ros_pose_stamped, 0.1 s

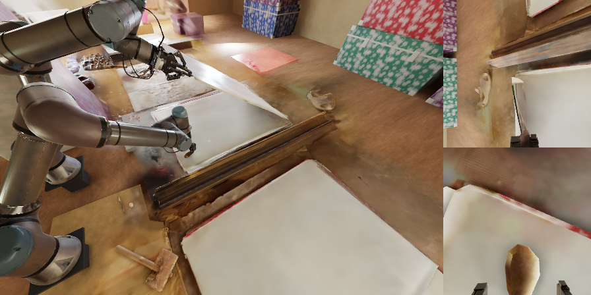R 639 95 40, -1 -1 -100, -42 91 0, 65. L 727 121 515, 81 -5 -58, -58 3 -82, 10. Camera 492 -586 845, 33 56 -76, 87 -50 1
right_pose: {position: {x: 0.6391, y: 0.0954, z: 0.0402}, orientation: {x: 0.216, y: -0.976, z: 0.002, w: 0.004}}
right_gripper: {position: 0.0646}
left_pose: {position: {x: 0.7270, y: 0.1208, z: 0.5147}, orientation: {x: -0.609, y: 0.647, z: -0.334, w: 0.315}}
left_gripper: {position: 0.0101}

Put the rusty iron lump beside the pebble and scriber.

right_pose: {position: {x: 0.6292, y: 0.0904, z: 0.0241}, orientation: {x: 0.203, y: -0.979, z: 0.001, w: 0.000}}
right_gripper: {position: 0.0643}
left_pose: {position: {x: 0.7270, y: 0.1209, z: 0.5148}, orientation: {x: -0.609, y: 0.646, z: -0.334, w: 0.316}}
left_gripper: {position: 0.0000}
